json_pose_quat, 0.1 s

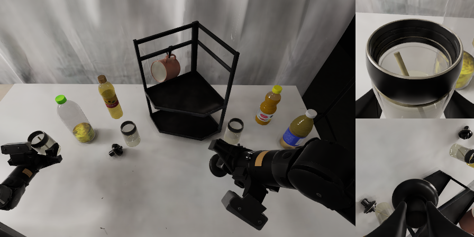R 205 -87 286, 41 36 -84, 30 82 50, 22. L 345 508 96, 92 9 -38, 9 -100 0, 62. Camera 2 1 717, 62 5 -79, 5 -100 -3
{"right": {"position": [0.205, -0.087, 0.286], "rotation": [0.170, 0.200, 0.937, 0.229], "gripper": 0.022}, "left": {"position": [0.345, 0.508, 0.096], "rotation": [0.027, -0.831, -0.038, -0.555], "gripper": 0.062}}

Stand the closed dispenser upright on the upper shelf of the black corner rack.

{"right": {"gripper": 0.018}, "left": {"position": [0.340, 0.464, 0.112], "rotation": [0.018, -0.827, -0.027, -0.561], "gripper": 0.022}}
